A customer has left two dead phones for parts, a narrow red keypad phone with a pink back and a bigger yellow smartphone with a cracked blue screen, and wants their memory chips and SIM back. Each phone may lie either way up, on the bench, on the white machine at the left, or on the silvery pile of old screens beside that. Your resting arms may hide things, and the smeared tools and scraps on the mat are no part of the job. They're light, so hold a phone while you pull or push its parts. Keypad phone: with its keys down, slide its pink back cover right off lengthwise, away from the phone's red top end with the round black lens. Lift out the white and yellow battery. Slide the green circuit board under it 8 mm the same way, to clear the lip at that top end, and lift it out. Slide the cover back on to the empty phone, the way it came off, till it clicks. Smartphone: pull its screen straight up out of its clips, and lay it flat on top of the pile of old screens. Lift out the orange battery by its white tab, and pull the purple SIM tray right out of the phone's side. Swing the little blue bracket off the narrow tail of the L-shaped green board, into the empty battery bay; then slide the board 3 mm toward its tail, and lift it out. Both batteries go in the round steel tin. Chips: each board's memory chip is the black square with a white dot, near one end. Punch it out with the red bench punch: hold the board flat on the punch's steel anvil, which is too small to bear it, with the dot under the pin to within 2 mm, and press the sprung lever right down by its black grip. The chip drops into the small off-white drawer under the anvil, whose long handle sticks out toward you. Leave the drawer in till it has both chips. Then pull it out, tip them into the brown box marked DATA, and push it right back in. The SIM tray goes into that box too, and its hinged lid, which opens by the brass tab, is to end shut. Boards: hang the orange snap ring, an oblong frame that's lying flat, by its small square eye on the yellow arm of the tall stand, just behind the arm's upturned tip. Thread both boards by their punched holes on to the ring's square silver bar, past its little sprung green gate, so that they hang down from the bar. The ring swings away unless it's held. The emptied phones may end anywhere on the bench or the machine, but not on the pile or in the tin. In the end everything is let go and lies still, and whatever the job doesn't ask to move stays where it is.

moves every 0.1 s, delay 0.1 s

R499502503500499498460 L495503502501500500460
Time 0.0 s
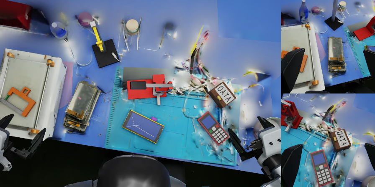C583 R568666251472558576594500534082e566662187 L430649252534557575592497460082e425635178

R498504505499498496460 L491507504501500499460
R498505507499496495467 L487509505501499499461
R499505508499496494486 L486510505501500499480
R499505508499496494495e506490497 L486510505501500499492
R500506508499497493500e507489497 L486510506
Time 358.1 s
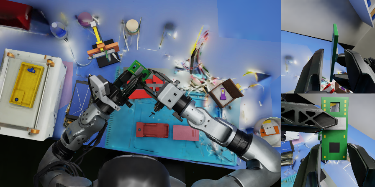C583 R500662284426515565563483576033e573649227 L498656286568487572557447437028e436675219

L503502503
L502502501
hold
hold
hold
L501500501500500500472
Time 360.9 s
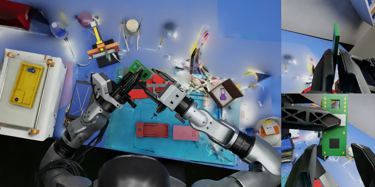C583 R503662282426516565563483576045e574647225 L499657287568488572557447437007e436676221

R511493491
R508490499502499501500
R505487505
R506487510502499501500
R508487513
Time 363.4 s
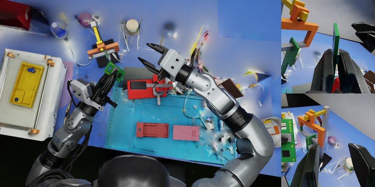C583 R498656299419520555554489583037e566647238 L480664288554498584575455451007e429671210

R494506508498499497500 L488504500501495503494
R493509506496498497500 L486506500500495504494
R489509506495498497500 L485508500500494505494
R489510507495498496500 L484507500500494505494
R489511506495498496500 L484508500500493504494
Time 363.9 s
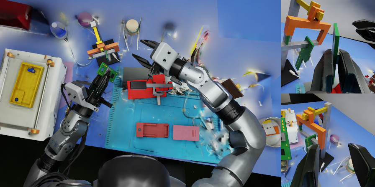C583 R493659302418526551551492586037e561647243 L474667288548501588580459457007e428670207

R490511506495498496500 L483508500500493504494
R491510506496499496500 L485508500500493504494
R490510505496498496500 L485508500500493505494
R490511504495498495500 L485509500500492505494
R489511503494498494500 L484510500500492505494
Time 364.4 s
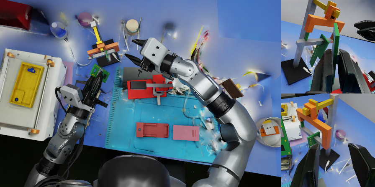C583 R488664303418534546547496588037e556647247 L468670288539503592586464465007e428670204

R489511502494498494500 L484510500500491505494
R489511502494498494500 L484511500500491505494
R493508502496498496500 L488508499500493504494
R498504503498499497500 L489510499500493504494
R501500502 L489513499500491505494
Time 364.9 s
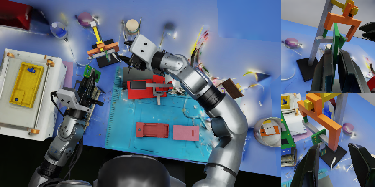C583 R484669304419543540544501590037e551646250 L462673289528504596592469475007e430671201

R500498502 L487515499499489505494
R499497502 L489514498499490505494
R499496502 L490515499499488507494
R499497502 L491516500499486508494
R499497501 L493515500499487507494
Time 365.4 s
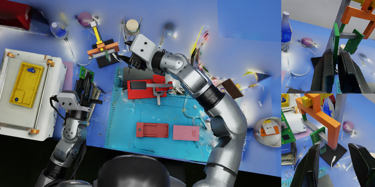C583 R484669304419543540544501590037e551645250 L457678289510506599597477492007e433674200

R500497502 L493512502499487508494
R499497502 L494510504498487508494
R500497502 L495509505498487508494
R500497502 L495509504497490508494
R500496501 L495507504497492507494
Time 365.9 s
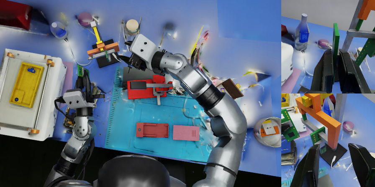C583 R484669304419543539544501590037e551645250 L453681292489506599598486511007e438678203

R500496502 L496505504497494506494
R500496502 L497505504498495505494
R500496502 L497505503498495505494
R500496502 L498504503498496504494
R500497502 L499503503498496504494
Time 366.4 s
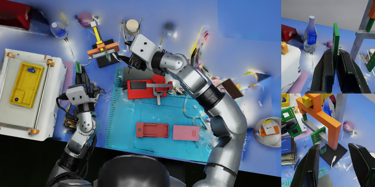C583 R484669304419543539544501590037e551645250 L451681294481506598598493520007e440679206

R500496502 L500504501498498503494
R500496502 L501504501498498502494
R500496502 L503503501
R500496502 L504502503499499502494
R500496502 L505503503499499503494
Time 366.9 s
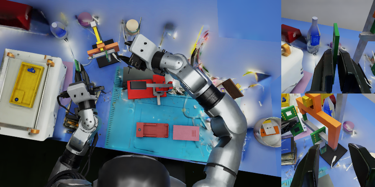C583 R484669304419543539544501590037e551645250 L450681295477507597597495523007e441680209

R500497502 L504503503499499503494
R500498502 L504503502498499503494
L504502502498499502494
L505502503499499502494
L505502503499499502494
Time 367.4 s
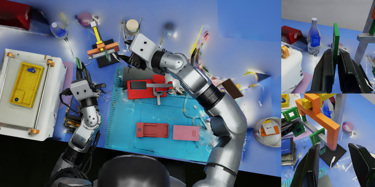C583 R484668304419543540544500590037e550645250 L451681297475507597597498526007e442680211

L505503503499499503494
L504502501
L504502500
L503502499
L503502499
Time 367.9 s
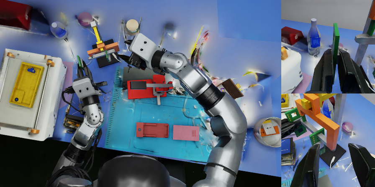C583 R484668304419543540544500590037e550645250 L452681298473506596596500527007e443681212

L503501499
L503501499
L503501499
L503501499
L504501499
L504501499
L503501499
L503501499
L503501499
L503501499
L503501499
L503501499
L502501499
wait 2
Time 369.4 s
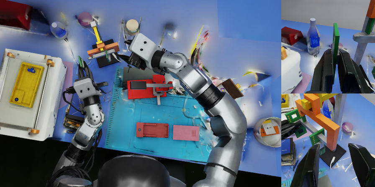C583 R484668304419543540544500590037e550645250 L452681298473506596596501527007e443681212

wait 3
R498501501501501501493
R496502501501501501493
R495502502501502501500
R496504503501502501500
R497505503
R498504502501502501500
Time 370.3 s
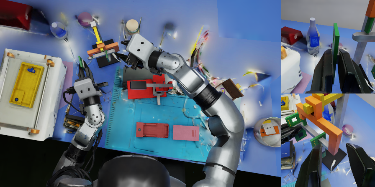C583 R481668305419541541545499589031e549646250 L452681298474507596596501526007e443681212

R498505502
R498505501501502501500
R496504501
R498504502
R497504502
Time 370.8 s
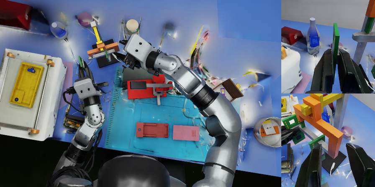C583 R480669305419539543546499589031e548647251 L452681298474507596596501526007e443681212

R498504502
R497504502
R497504502
R497504502
R498503501
